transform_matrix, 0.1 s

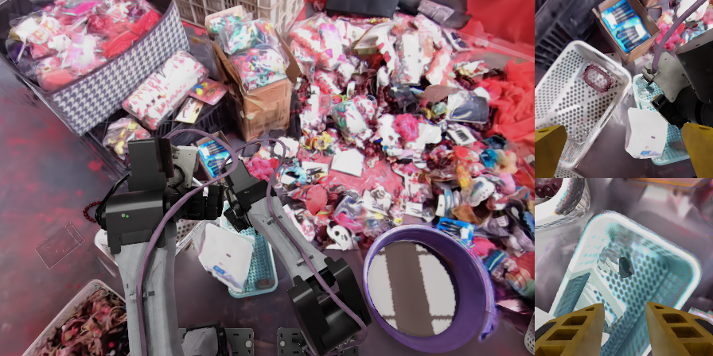R 310 60 93, 16 19 -97, 64 -77 -4, 33. L 288 158 299, 45 -3 -89, -6 -100 0, 94. Camera 63 5 884, 41 -1 -91, 0 -100 1
right matrix: 0.751 0.642 0.156 0.310 0.616 -0.766 0.186 0.060 0.239 -0.044 -0.970 0.093; gripper: 0.033
left matrix: 0.892 -0.059 0.448 0.288 -0.053 -0.998 -0.025 0.158 0.449 -0.002 -0.894 0.299; gripper: 0.094

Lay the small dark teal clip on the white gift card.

right matrix: 0.761 0.630 0.157 0.313 0.612 -0.777 0.147 0.058 0.215 -0.016 -0.977 0.081; gripper: 0.034
left matrix: 0.891 -0.058 0.450 0.288 -0.053 -0.998 -0.025 0.158 0.450 -0.002 -0.893 0.299
